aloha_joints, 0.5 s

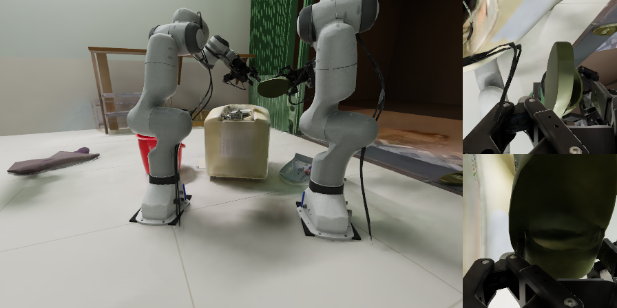R joints -49 -14 35 -123 67 74 -28, 437 -134 450, -16 92 -37, -3 37 93, 76. L joints -16 13 3 -86 -52 82 131, 501 -32 470, -40 -70 -59, 69 -65 32, 54. Camera -761 -46 485, 94 11 -32, 12 -99 0
[-0.272, 0.219, 0.052, -1.503, -0.902, 1.427, 2.293, 0.62, -0.851, -0.239, 0.607, -2.145, 1.163, 1.296, -0.493, 0.86]

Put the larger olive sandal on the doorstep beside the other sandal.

[-0.169, 0.352, 0.076, -1.167, -0.929, 1.198, 2.205, 1.00, -0.913, -0.161, 0.480, -1.756, 0.998, 1.086, -0.256, 0.40]
